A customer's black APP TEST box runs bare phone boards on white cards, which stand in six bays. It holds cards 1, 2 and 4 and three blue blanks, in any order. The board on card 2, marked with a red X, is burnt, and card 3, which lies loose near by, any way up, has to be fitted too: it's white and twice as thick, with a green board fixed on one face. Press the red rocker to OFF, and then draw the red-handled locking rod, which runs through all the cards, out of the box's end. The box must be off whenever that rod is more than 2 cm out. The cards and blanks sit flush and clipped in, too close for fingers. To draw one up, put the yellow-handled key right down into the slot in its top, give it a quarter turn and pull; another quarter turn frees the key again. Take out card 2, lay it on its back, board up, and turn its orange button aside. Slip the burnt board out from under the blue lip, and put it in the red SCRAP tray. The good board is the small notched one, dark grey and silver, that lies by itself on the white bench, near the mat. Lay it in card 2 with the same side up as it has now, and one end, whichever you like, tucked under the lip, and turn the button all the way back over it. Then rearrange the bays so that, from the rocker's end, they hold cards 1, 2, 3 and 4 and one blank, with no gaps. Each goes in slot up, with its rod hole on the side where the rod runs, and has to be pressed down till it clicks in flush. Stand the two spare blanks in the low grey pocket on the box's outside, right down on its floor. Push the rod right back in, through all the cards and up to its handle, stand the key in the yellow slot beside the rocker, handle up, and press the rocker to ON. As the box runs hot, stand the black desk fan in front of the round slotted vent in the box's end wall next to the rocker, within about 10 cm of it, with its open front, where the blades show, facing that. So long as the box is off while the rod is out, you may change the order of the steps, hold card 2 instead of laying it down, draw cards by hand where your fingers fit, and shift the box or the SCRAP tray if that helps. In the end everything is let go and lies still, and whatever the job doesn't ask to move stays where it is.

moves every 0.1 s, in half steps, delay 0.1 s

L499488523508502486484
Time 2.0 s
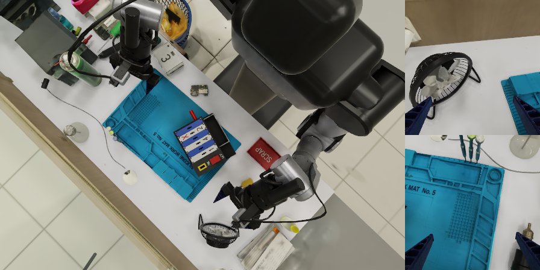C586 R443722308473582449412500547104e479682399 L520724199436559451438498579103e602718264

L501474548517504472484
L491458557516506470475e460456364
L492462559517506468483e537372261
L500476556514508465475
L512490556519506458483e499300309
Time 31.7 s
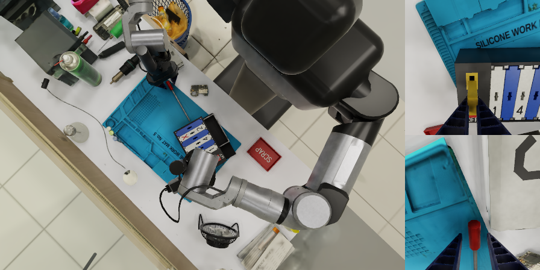C586 R469761320508598484588501548033e464660393 L503732239500600499452501588010e562654220

L500502500500500500490
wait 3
R500488500
R500476500
R498470499
R499470497
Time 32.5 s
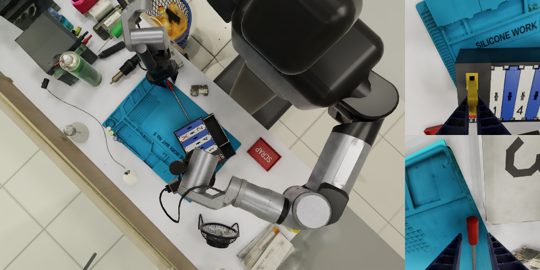C586 R470759320508598484588501548033e464658393 L503732239500600499452501588010e562654220

R499470497
R500474500
R498486499
R499496497
L500490500
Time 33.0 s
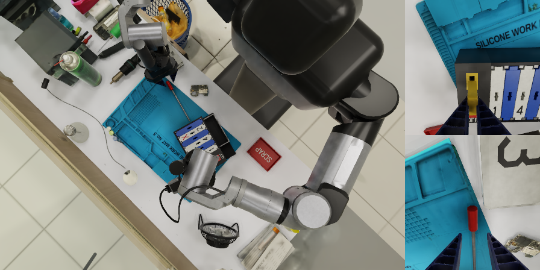C586 R470753320508598484588501548033e463652393 L503732239500600499452501588010e562654220

L500478500
L500468500
L500476500
L500476500
L500470500
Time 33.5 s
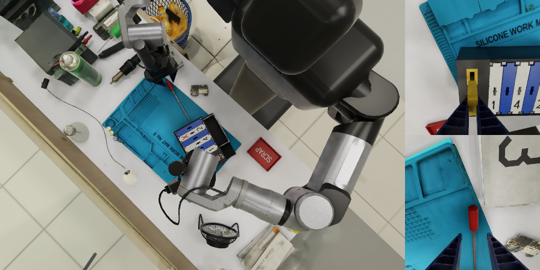C586 R469753320508598484588501548033e463652393 L503728239500600499452501588010e562652220

L499466502
L499476502
L502484507e500478500
L503488514e500478500
L503488514
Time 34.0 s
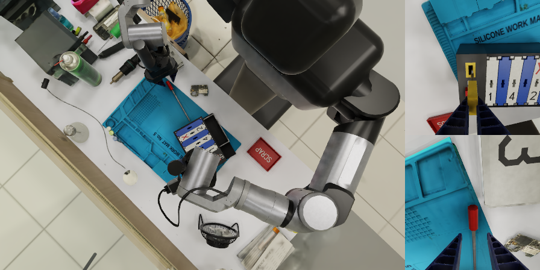C586 R470753320508598484588501548033e463652393 L503723240500600500451500587010e562648220

L504490517
L505490515
L503492510
L502492507
L503494510
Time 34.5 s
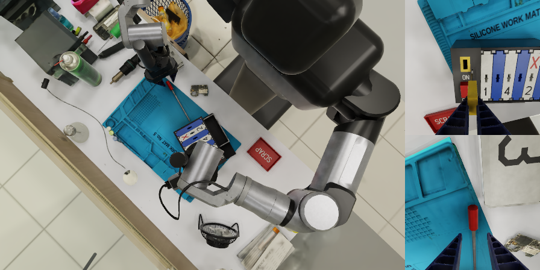C586 R470753320508598484588501548033e463652393 L504722243500600499452501588010e562647220

L504494512
L502494511
L501494509
L503496510e499484502
L503496510e499484502
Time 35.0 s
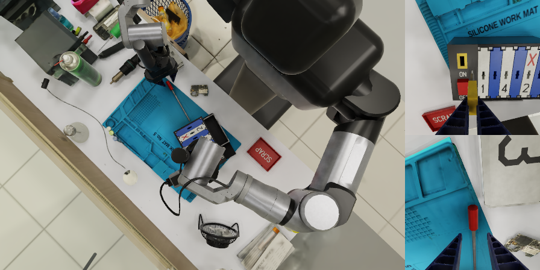C586 R470753320508598484588501548033e463652393 L505721245500600500451501587010e562646220

L502496505
L502496507
L502496507
L501496509
L501496509
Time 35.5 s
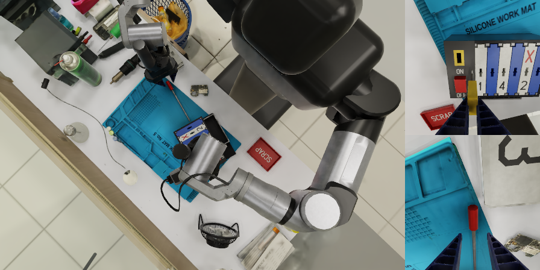C586 R470753320508598484588501548033e463652393 L505721247500600499451501587010e561645220

L501496509
L501496509
L501496509
L501496509
L500496506
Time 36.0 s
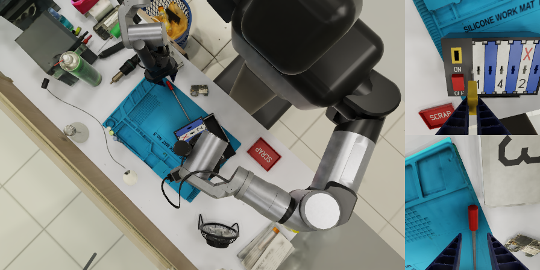C586 R470753320508598484588501548033e463652393 L506721248500600499451501587010e561644220

L500496504
L499496502
L499496502
L499496502
L499496502
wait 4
L489502517
L482504530
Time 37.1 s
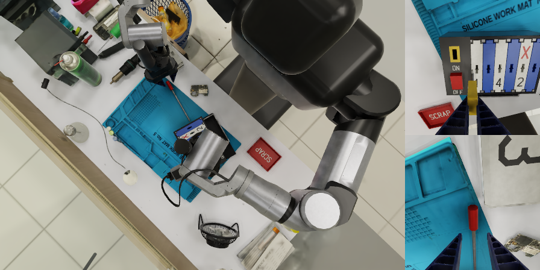C586 R470753320508598484588501548033e463652393 L505721250500600499452501588010e561644221

L481504533
L485504522
L491502512
L495508502
L498514499
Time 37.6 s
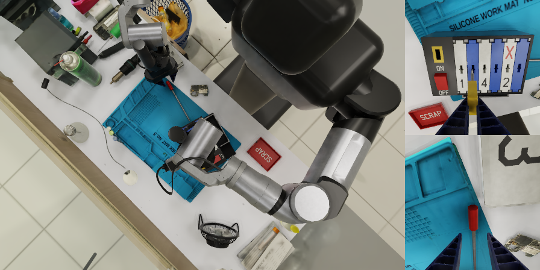C586 R470753320508598484588501548033e463652393 L502721255500600500452500588011e556645224

L500516500
L500516500
L500514500
L500514500
L500516500
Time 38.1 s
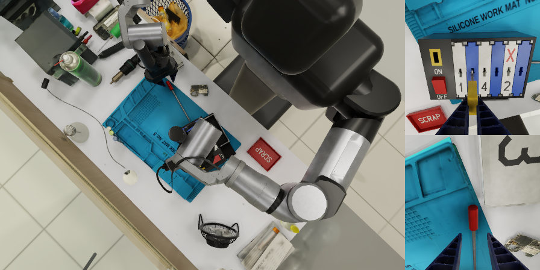C586 R470753320508598484588501548033e463652393 L502724256500600499452501588011e556646224

L500516500
L501510498
L501504498
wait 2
L500514500
L500526500
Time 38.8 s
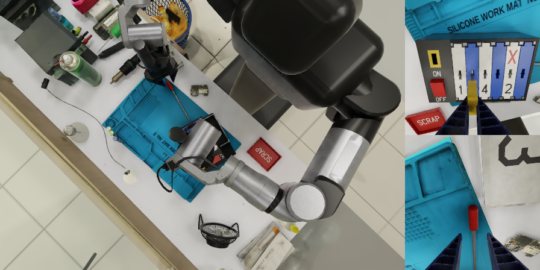C586 R470753320508598484588501548033e463652393 L502726256500600499452501588011e556647224

L502520501500454500490
L502506501500410500490
L500500500500398500490
L502500501502396501490e512518492
L502500501502398501490e513522490
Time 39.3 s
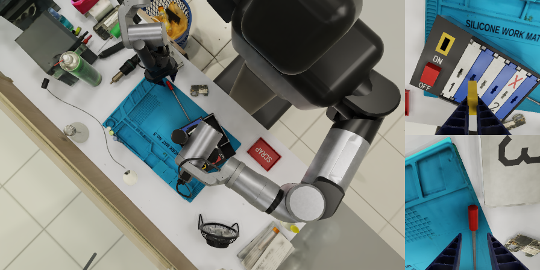C586 R470753320508598484588501548033e463652393 L502729256500600499409501542011e557649223

L502500501502398501490
L502500501500398500490
L502500501500398500490
L502492501500444500490e505510498
L502484501500490500490e503508499
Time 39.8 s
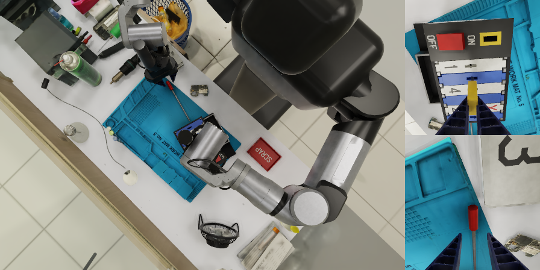C586 R470753320508598484588501548033e463652393 L502729255500600500412500453010e559651221

L501466503
L501454503
L499430502
L498416499
L498406499
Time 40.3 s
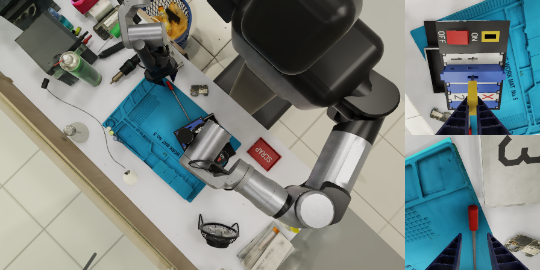C586 R470753320508598484588501548033e463652393 L503718256501600500413501452010e560648221

L496408499
L496444499
L496480499
hold
hold
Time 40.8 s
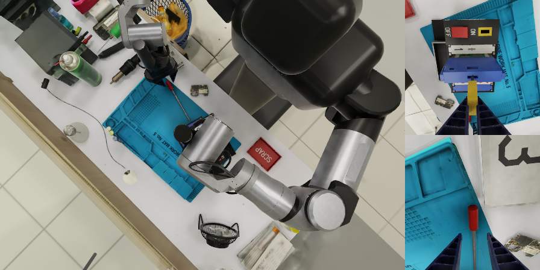C586 R470753320508598484588501548033e463652393 L502704256500600500413500452010e559640222

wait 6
L500500500500530500490
L500500500500560500490
L499500502500568500490
L500502500501568498490
L500502500501568498490e495486507
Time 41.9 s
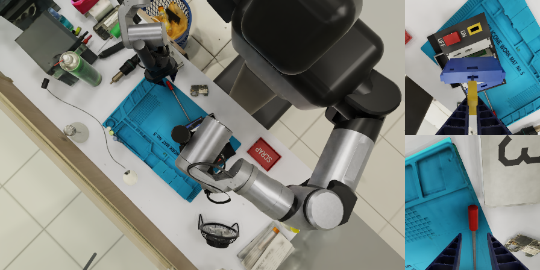C586 R470753320508598484588501548033e463652393 L502704256500600500400500492010e559640223

L499502502500568500490e498482506
L498500499499568502490
L498502499500568500490
L511502517500554500490
L523502535500538500490
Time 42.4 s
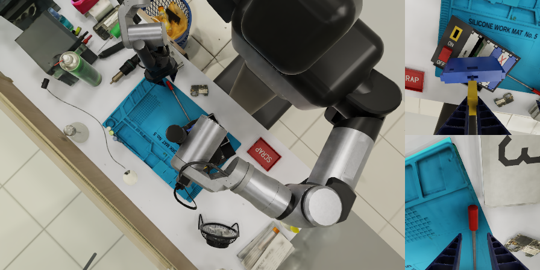C586 R470753320508598484588501548033e463652393 L502704256501600499413501549010e557639224

L531504542500536500490e506478502
L531504542500536500490e506472502
L530502538498536499490
L532502540500536500490
L527504541500534500490
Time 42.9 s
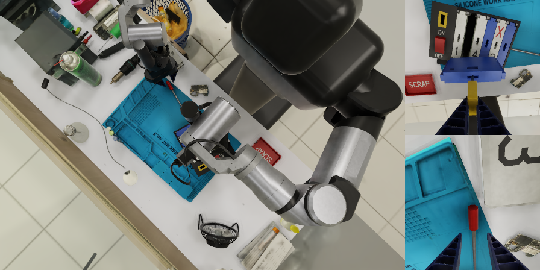C586 R470753320508598484588501548033e463652393 L509704265501600499434501575010e558636225

L522504537500530500490
L516504525500522500490e498484506
L508508514502510501490e503484503
L504516501
L504520501
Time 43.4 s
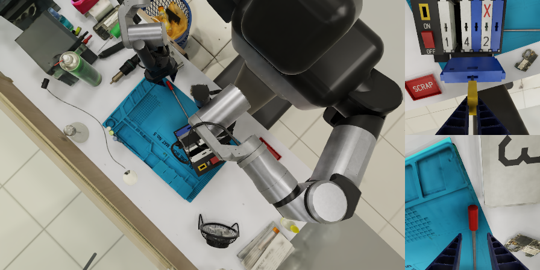C586 R470753320508598484588501548033e463652393 L514706272500600500451500587010e557634226

L502520501
L501516503
L501516503
L501516503
L501516503
